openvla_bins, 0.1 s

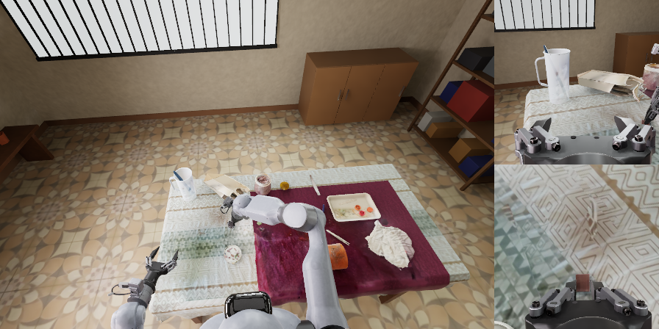R -89 344 1298, -24 53 81, 53 -63 57, 20. L -350 375 1023, 17 -48 86, 99 9 -14, 90. Camera 1193, -2 -68 -73

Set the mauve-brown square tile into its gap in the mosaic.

128 126 126 128 128 127 49 128 128 128 128 128 128 255
